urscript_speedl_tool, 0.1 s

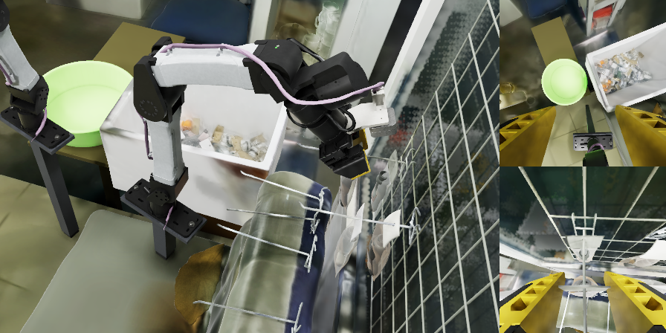R 274 592 543, 76 65 -7, -9 0 -100, 52. L -364 671 1147, 26 90 34, 83 -2 -56, 79. Camera 1300, 9 76 64, 99 -12 0

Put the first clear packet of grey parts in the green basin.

speedl(in_tool([-0.067, -0.001, -0.093, 0.00, 0.00, 0.00]), a=5) # right
rq_move(129) # right
speedl(in_tool([-0.015, 0.045, 0.019, -0.10, 0.05, 0.14]), a=5) # left
rq_move(43) # left
